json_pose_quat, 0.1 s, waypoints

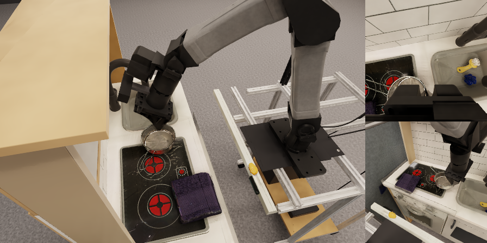R 371 -135 106, 41 -6 -91, -18 -98 -1, 4. Camera 396 298 612, -14 -65 -75, -98 21 0
{"arm": {"position": [0.371, -0.135, 0.106], "rotation": [0.012, 0.973, -0.090, 0.214], "gripper": 0.004}}

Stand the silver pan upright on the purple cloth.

{"arm": {"position": [0.375, -0.137, 0.127], "rotation": [0.013, 0.970, -0.086, 0.227], "gripper": 0.000}}
